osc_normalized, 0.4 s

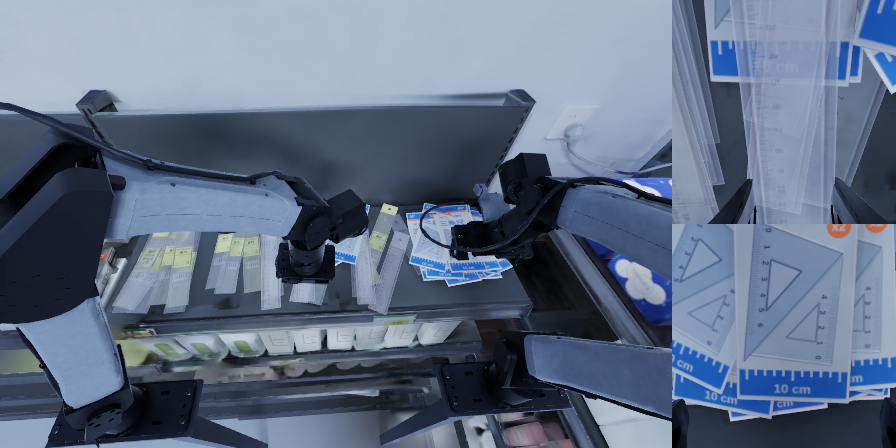R 237 -329 82, 32 0 -95, -1 -100 0, 94. L 211 27 51, 19 6 -98, -5 -100 -7, 38. Camera -89 -1 573, 64 -6 -77, -6 -100 3

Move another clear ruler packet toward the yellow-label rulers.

[0.000, 0.000, 0.000, 0.000, 0.000, 0.000, -0.92, 0.001, 0.002, 0.004, -0.019, -0.017, 0.000, 0.45]
